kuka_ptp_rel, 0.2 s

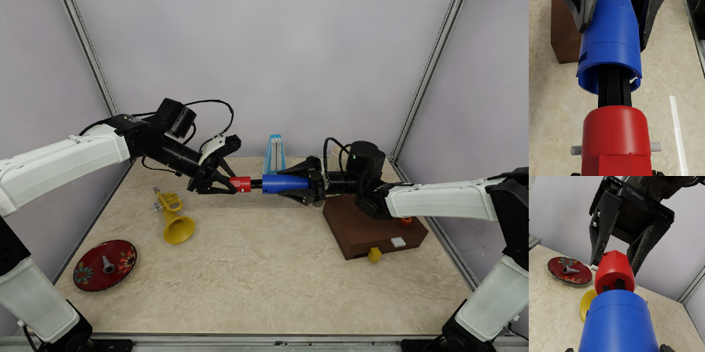R joints 35 94 54 39 -55 -28, 281 -39 261, 0 100 -1, 90 0 45, 47. L joints -33 93 89 -49 43 39, 277 83 264, 0 -81 -58, -100 -3 4, 34. Camera -170 7 659, 77 0 -64, 0 -100 0

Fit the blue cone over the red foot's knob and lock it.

R: PTP_REL {A1 -1.90, A2 -1.54, A3 -1.62, A4 0.55, A5 -1.72, A6 0.37}
R: GRIP(1.7)
L: PTP_REL {A1 1.32, A2 -0.63, A3 -0.19, A4 -1.47, A5 0.83, A6 1.74}
L: GRIP(0.0)
